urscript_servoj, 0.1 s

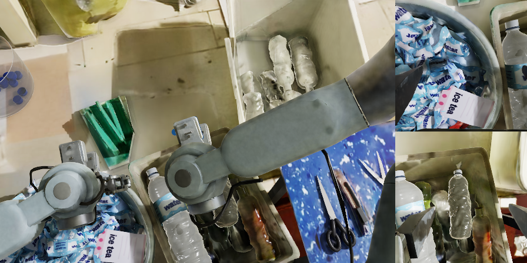R joints -137 -67 86 124 158 7 72, 367 -88 356, 34 -16 -93, 12 -97 21, 83. L joints 26 -36 32 -127 -131 18 -87, 350 175 295, 25 4 -97, 12 -99 0, 101. Camera 108 -23 1185, 38 -5 -93, -12 -99 0
servoj([-2.3881, -1.1724, 1.4941, 2.1693, 2.7570, 0.1178, 1.2650]) # right
rq_move(47) # right
servoj([0.4575, -0.6201, 0.5590, -2.2107, -2.2800, 0.3199, -1.5251]) # left
rq_move(0) # left

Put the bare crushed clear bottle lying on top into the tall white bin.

servoj([-2.5204, -1.2752, 1.4749, 2.1266, 2.7806, 0.2094, 1.2886]) # right
rq_move(49) # right
servoj([0.2799, -0.6331, 0.7122, -2.1279, -2.4290, 0.2745, -1.5276]) # left
